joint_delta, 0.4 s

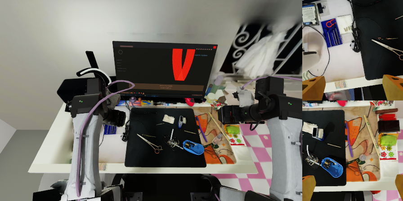R joints -14 77 97 -82 -6 -12, 277 -270 318, 48 0 -88, -1 -100 0, 94. L joints 8 78 92 -81 5 16, 281 246 285, 40 -4 -92, -15 -99 -3, 69. Camera -52 77 812, 64 0 -77, 0 -100 1

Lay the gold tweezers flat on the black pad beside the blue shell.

L394534403586492670454
